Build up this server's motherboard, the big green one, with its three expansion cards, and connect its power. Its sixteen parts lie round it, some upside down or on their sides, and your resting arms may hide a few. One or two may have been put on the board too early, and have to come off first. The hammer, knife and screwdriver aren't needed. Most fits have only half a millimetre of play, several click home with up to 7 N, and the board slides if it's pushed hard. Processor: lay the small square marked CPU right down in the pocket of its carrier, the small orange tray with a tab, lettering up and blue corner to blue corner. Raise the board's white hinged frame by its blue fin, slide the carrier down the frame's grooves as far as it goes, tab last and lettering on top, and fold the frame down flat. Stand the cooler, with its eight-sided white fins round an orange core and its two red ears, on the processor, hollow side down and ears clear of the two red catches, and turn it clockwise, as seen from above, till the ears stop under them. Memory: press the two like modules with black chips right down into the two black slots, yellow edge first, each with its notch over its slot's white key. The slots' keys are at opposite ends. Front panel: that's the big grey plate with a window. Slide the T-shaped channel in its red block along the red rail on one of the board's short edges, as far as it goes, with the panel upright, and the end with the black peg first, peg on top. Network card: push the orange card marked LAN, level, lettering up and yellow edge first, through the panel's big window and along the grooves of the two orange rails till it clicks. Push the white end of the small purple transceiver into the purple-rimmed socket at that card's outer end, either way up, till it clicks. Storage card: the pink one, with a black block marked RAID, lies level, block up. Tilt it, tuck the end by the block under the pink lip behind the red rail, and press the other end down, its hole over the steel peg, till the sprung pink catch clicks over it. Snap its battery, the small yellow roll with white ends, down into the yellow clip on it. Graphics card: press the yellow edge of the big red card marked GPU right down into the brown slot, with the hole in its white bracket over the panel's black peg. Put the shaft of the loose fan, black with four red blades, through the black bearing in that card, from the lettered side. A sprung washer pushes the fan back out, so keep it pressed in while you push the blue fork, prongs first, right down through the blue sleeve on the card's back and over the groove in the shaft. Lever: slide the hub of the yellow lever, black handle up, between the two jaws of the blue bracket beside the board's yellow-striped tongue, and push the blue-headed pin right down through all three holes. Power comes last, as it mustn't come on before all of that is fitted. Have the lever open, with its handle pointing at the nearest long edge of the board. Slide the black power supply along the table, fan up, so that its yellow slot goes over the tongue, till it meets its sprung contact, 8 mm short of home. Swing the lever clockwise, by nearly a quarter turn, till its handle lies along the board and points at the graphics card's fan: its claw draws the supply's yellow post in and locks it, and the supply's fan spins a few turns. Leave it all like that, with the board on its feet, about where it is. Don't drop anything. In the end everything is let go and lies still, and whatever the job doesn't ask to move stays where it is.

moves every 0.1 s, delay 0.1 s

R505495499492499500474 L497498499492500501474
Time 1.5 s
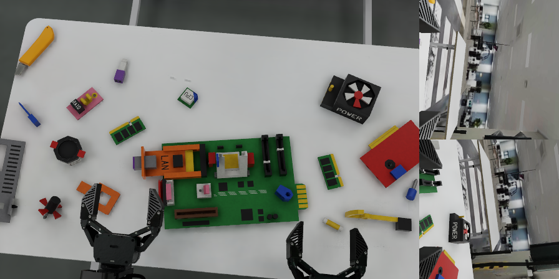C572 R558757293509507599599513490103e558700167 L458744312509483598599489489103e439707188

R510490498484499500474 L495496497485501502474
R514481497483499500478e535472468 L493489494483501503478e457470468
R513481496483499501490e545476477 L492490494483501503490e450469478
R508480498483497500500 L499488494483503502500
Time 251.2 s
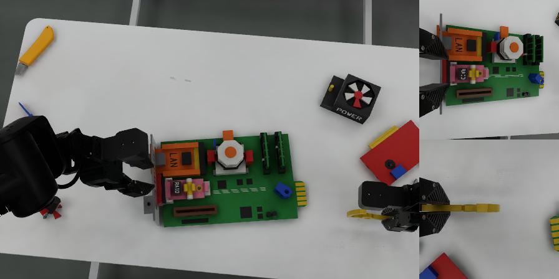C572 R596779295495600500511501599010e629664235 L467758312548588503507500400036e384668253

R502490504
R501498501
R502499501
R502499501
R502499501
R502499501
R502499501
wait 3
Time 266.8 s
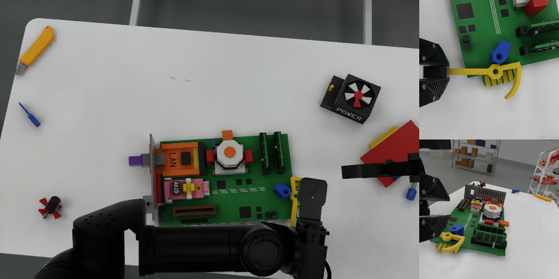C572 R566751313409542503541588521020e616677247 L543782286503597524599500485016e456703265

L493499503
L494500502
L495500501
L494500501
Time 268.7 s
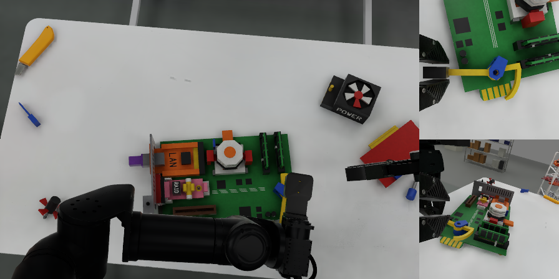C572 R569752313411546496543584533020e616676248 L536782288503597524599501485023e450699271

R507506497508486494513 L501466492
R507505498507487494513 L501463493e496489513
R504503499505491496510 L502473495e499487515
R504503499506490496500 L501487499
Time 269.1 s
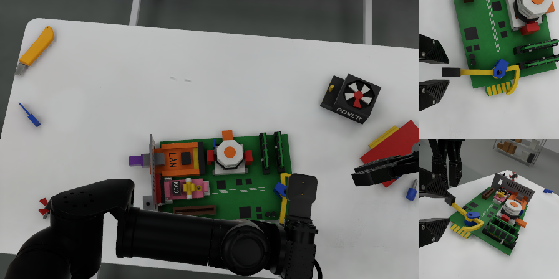C572 R573754312418555485542576550031e615674251 L536769285503597524599500485024e448697273

R507505497508486495500 L499498500
R508505497509484495500
R509505497509485494500 Le503490510
R509506497508485494500 Le503488512
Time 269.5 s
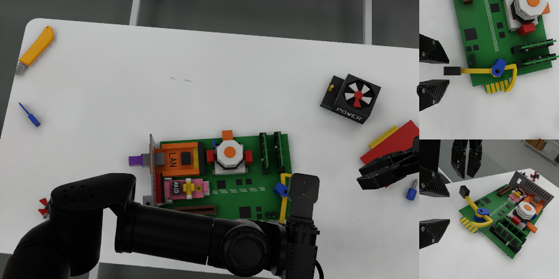C572 R577756311426563477536566565033e615673252 L536768284504597524599500485024e448695275

R509505497509485494500 L500499502
R509505498509485494500
R509505498509485494500
R509505498509485494500 Le505488511
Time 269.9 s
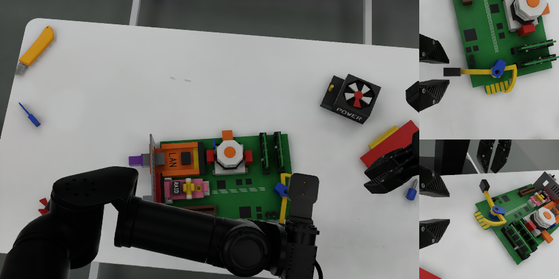C572 R581759310438573471526554580033e616672252 L536768285503597525599500485024e449693278

R509506497509485494500 Le505486513
R509506497509485494500 L499499502
R509505497509485494500
R509505498509485494500
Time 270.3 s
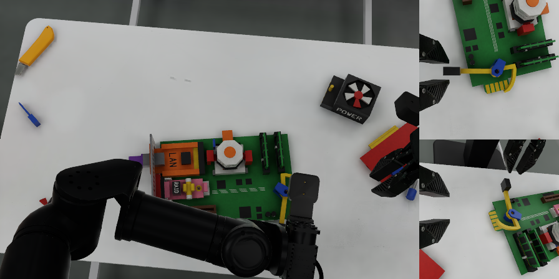C572 R585761309451582469511541590033e618670251 L536768285504597525599500485024e450690280

R509505498509485494500 Le505488510
R509505498509485494500 Le506487511
R509505498509486494500 L500499502
R509505498509485494500
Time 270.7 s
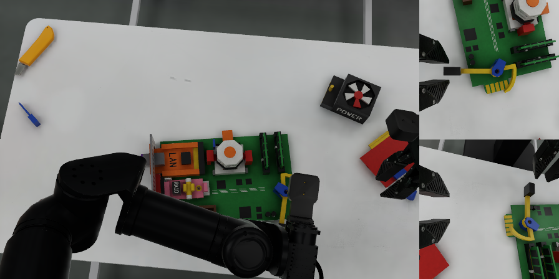C572 R590763308466589471495529596033e620668249 L536768285504597525599500485024e451687282

R509505497508485494500
R508505498508485494500 Le505490508
R508505498509485494500 Le505488509
R508505498509485494500 L500499502
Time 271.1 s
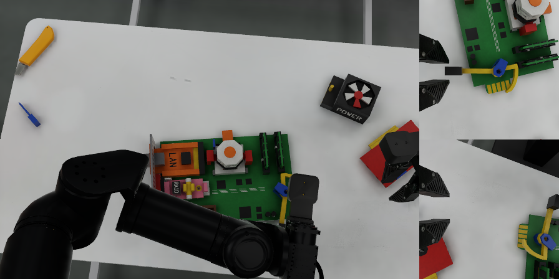C572 R594765307480595477476518595033e623666246 L536768284504597524599500485024e451686283

R508505497509485494500
R508505497509485494500
R508505497508485494500
R507506496508485495500 Le504490506
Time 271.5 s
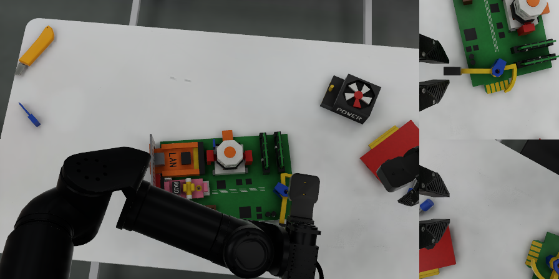C572 R599767307494599487457509590033e626664242 L536768284504597525599500485024e452685284

R507506497509485495500 Le505490507
R508506496508485494500
R507507494508485494500
R507506495508485495500
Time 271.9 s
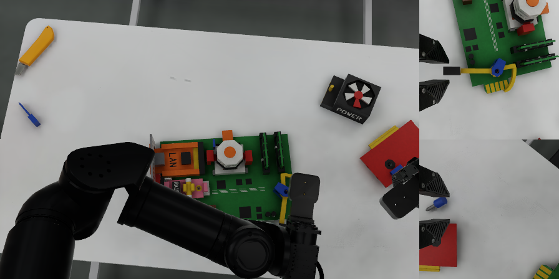C572 R603769307505600500439503579033e629662238 L536768285504597525599500485024e453683286

R507506494507485495500
R507507495508485494500
R507507494508485494500 Le504492505
R507508493508485495500 Le504492505
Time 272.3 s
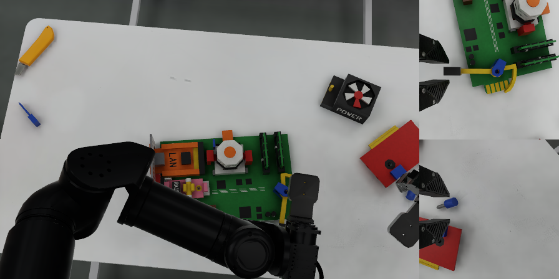C572 R607771307513598515423500564033e631660233 L536768284504597524599500485024e453682286

R507508495508485495500
R504512495504491497500
R501514497501496499500
R501512501
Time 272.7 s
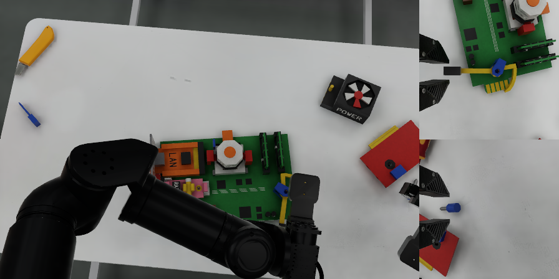C572 R611774306515595526414500551033e632659230 L536768284504597525599500485024e454681287

R500511501500499500500
R500509502501499500500
R500509501 Le503494503
R500509500500499500500 Le503494504
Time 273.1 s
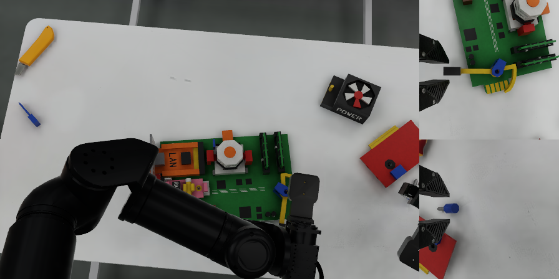C572 R611778307516595527413500550033e631661231 L536768284504597524599500485024e454680287

R499509501500498500500
R499507500
R498504498e499505497
R498502498
